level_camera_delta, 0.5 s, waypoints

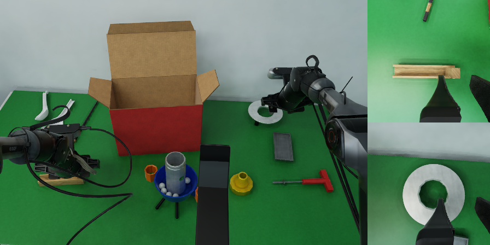R 292 693 755, -1 89 46, 100 -1 4, 49. L -271 689 521, -3 90 43, 100 0 7, 41. Camera 752, 0 70 71, 100 0 0

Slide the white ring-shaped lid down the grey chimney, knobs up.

R499517513502500500501 L501468493501500499501
